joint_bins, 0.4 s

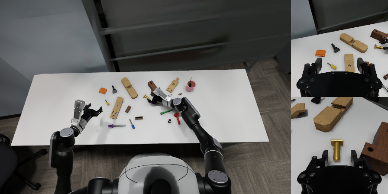R joints 39 18 -44 -60 23 17 31, 590 -8 32, 50 71 -49, 82 -58 -1, 43. L joints 16 50 -32 -127 -53 59 -14, 440 336 254, 82 -29 -50, -33 -94 0, 66. Camera 59 29 1159, 43 0 -90, -5 -100 -2

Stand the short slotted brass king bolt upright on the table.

131 121 127 141 128 122 130 167 128 128 128 128 128 128 128 255
